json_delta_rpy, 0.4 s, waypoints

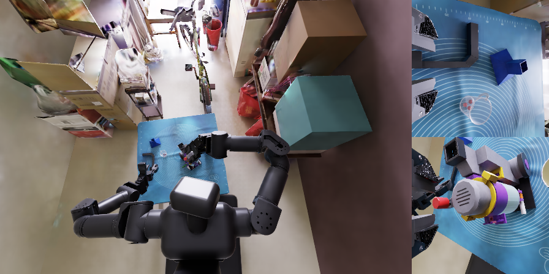R 335 76 309, -16 47 -87, -93 -36 -2, 32. L 335 380 54, 67 3 -74, 3 -100 -1, 39. Camera 74 -34 1341, 35 0 -94, -2 -100 -1

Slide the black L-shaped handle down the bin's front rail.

{"right": {"position": {"x": 0.1, "y": 0.1, "z": 0.3}, "rotation": {"roll": 0.1, "pitch": -0.1, "yaw": 0.0}, "grip": 0.41}, "left": {"position": {"x": 33.4, "y": 2.0, "z": -36.0}, "rotation": {"roll": -0.6, "pitch": 0.6, "yaw": 0.9}}}
